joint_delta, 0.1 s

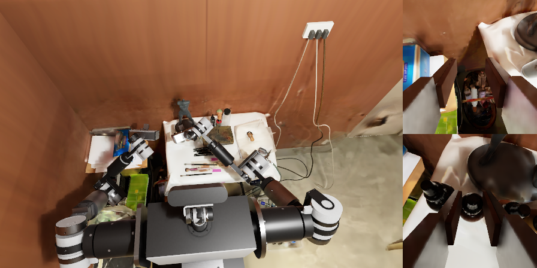R joints 155 -113 -124 -57 10 85 23, 613 67 83, 58 22 -79, 36 -93 0, 19. L joints -126 -88 142 -114 -3 107 -46, 605 243 132, 61 -8 -79, -14 -99 -1, 29. Camera -163 -2 1285, 53 -4 -84, -8 -100 -1

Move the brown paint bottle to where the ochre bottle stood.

R500500500500500500500486 L500500500500500500500499
